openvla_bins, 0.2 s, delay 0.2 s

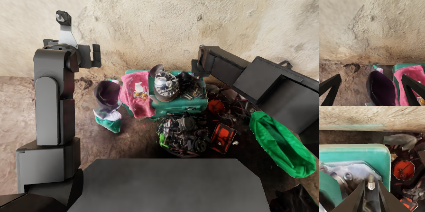R 193 -149 706, 0 30 95, 100 3 -1, 21. L -261 -187 476, -12 -50 85, 99 4 17, 99. Base. Camera 760, 0 -50 -87

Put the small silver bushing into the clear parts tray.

124 127 111 123 126 130 52 128 128 128 128 128 128 253 128 128 128
